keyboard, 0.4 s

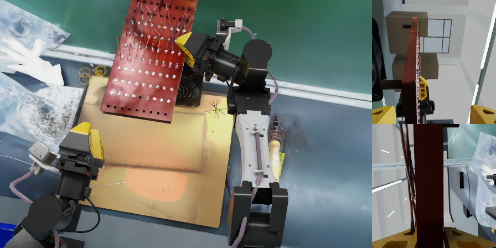R -9 805 462, -88 1 48, -1 100 -4, 13. L -192 778 248, 22 -7 97, -7 -100 -5, 51. Camera 1102, 0 95 32, 100 0 0

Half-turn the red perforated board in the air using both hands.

R> x13 L> d21 f2 w4 q8
